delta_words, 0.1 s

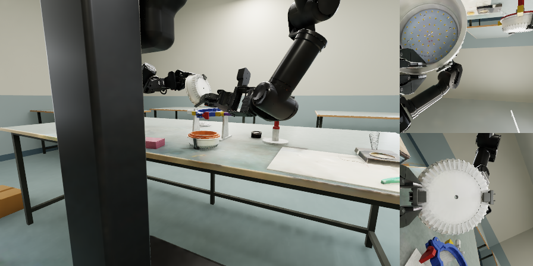R 22 15 830, -72 0 70, 62 46 64, 25. L -36 -91 907, 82 -17 -54, -15 -99 8, 10. Camera 212, 0 18 98, 100 0 0

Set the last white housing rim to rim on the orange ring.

R right 0 tipaway 0 close 25 L down 1 open 16
